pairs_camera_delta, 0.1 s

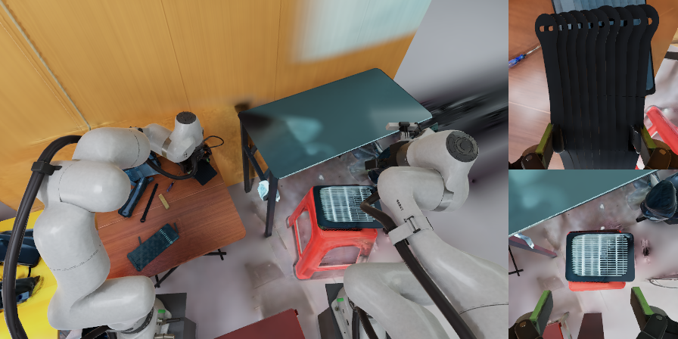R 415 -8 913, -4 12 99, 100 -3 4, 91. L -254 -9 1267, -5 51 86, 73 -57 38, 88. Camera 1140, -1 -57 -82

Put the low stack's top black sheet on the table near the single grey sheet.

L: position x=+0 y=+28 z=-33 rotation rx=-0.9 ry=-0.7 rz=-1.3 grip=-12
